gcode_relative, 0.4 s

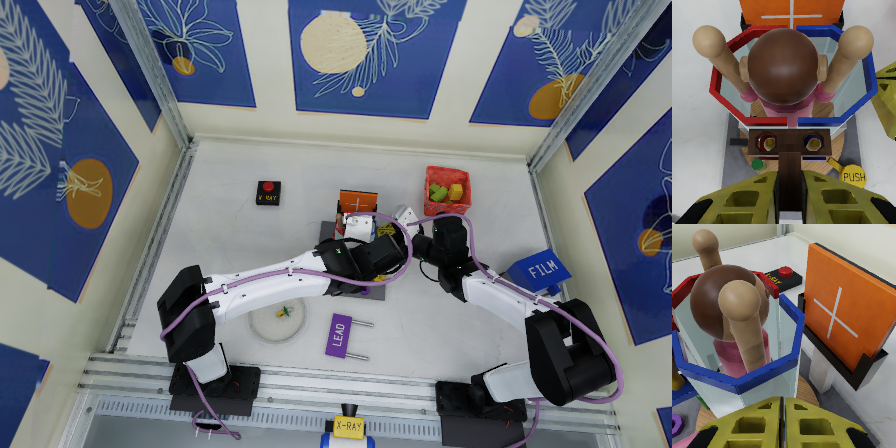R 346 -55 162, 51 78 -35, 84 -55 1, 0. L 281 11 189, 70 -1 -71, -3 -100 -1, 10. Camera -119 40 946, 52 2 -85, 7 -100 2

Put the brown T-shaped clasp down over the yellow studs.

T1 G91 G1 X-0.4 Y0.1 Z0.2
T2 G91 G1 X0.3 Y-0.2 Z-9.4 A-0.5 B-0.9 C0.5 S0.0
